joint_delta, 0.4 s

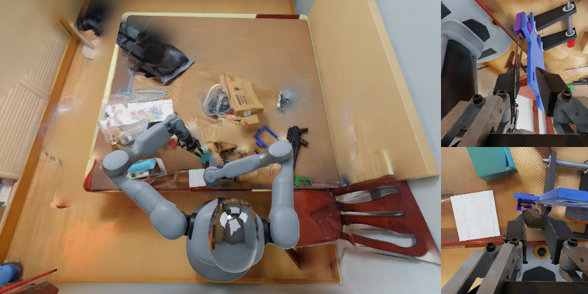R joints 22 85 -78 111 152 20 80, 315 90 241, 29 1 -96, 4 -100 1, 20. L joints -34 -37 84 -88 143 9 -76, 390 179 307, -34 -48 -81, 86 -51 -5, 24. Camera 68 44 1454, 32 2 -95, 8 -100 1

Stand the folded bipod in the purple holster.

R494503494494494501494480 L500500500500500500500501
